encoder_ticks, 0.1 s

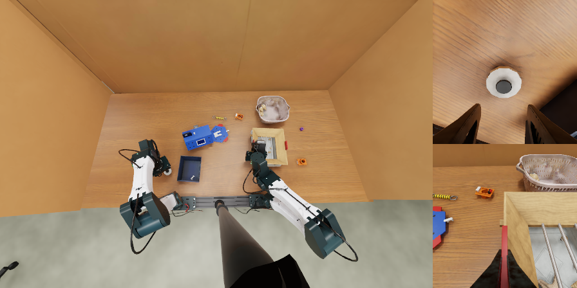R joints 30 57 15 12 30 15, 292 -181 125, 90 -7 -43, -7 -100 1, 5. L joints 22 75 45 -60 0 -9, 181 321 72, -1 -1 -100, 52 -85 1, 43. Camera 19 35 896, 35 -1 -94, -2 -100 0
2387,2693,2218,2181,2386,2223,5,2294,2905,2565,1363,2050,1945,43

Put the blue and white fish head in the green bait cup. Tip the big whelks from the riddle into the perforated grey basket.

2387,2693,2218,2181,2388,2225,0,2295,2914,2563,1365,2048,1945,44
